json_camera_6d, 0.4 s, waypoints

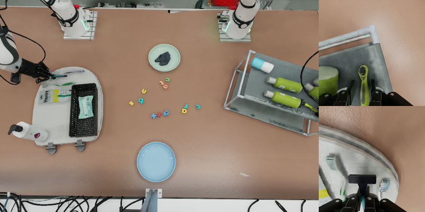R -610 -167 1092, 51 22 83, -12 -94 32, 9. L 737 25 872, 0 31 95, -59 77 -25, 31. Camera 1035, 1 -33 -95
{"right": {"position": [-0.610, -0.167, 1.092], "rotation": [-0.849, 0.261, 0.459, -0.118, -0.941, 0.317], "gripper": 0.009}, "left": {"position": [0.737, 0.025, 0.872], "rotation": [0.804, 0.565, -0.185, -0.595, 0.765, -0.247], "gripper": 0.031}}

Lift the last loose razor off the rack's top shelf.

{"right": {"position": [-0.610, -0.164, 1.094], "rotation": [-0.847, 0.264, 0.461, -0.118, -0.939, 0.322], "gripper": 0.020}, "left": {"position": [0.734, 0.025, 0.871], "rotation": [0.803, 0.567, -0.183, -0.595, 0.760, -0.259], "gripper": 0.000}}
